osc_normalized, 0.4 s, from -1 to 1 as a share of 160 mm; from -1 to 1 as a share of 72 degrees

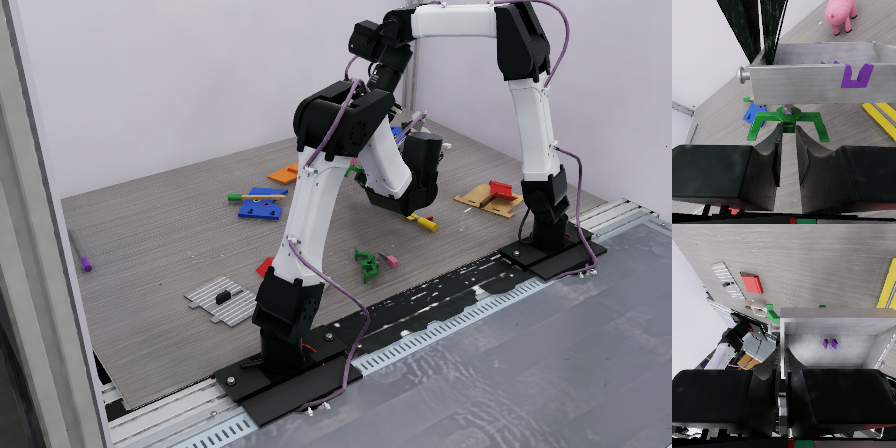R 306 -84 185, -2 56 -83, -16 -82 -55, 4. L 274 -55 118, 98 -16 -10, -19 -81 -56, 16. Camera -726 720 745, 71 -50 -50, -58 -82 0

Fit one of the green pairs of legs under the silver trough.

[0.000, 0.000, 0.000, 0.000, 0.000, 0.000, 1.00, -0.011, -0.009, -0.002, 0.000, 0.000, 0.000, 1.00]
